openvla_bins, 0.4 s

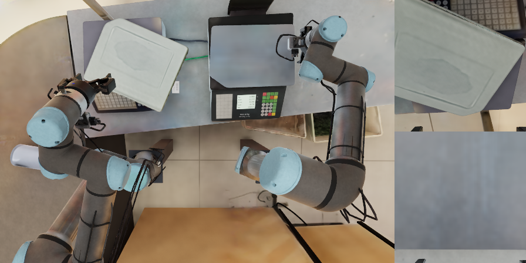R 423 -332 1086, 6 -8 99, -4 -100 -8, 87. L -316 -171 814, 1 -55 84, -100 0 1, 88. Camera 1255, -2 8 -100

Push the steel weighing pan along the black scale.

111 129 128 128 128 128 254 128 128 128 128 128 128 255
